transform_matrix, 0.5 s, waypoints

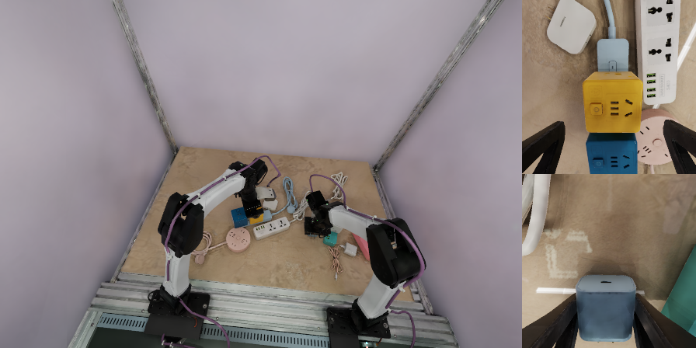R 318 -177 17, 17 1 -99, 2 -100 0, 42. L 350 88 121, 7 -16 -99, -93 -36 -1, 85. Camera -90 42 871, 64 3 -77, 9 -100 3
right matrix: 0.986 0.021 0.166 0.318 0.020 -1.000 0.008 -0.177 0.166 -0.005 -0.986 0.017; gripper: 0.042
left matrix: 0.354 -0.932 0.073 0.350 -0.919 -0.361 -0.156 0.088 0.171 -0.012 -0.985 0.121; gripper: 0.085

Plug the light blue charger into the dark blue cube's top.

right matrix: 0.965 0.173 0.198 0.325 0.158 -0.983 0.090 -0.153 0.210 -0.056 -0.976 0.082; gripper: 0.000
left matrix: 0.805 -0.581 -0.116 0.324 -0.557 -0.676 -0.483 0.113 0.202 0.454 -0.868 0.206; gripper: 0.054
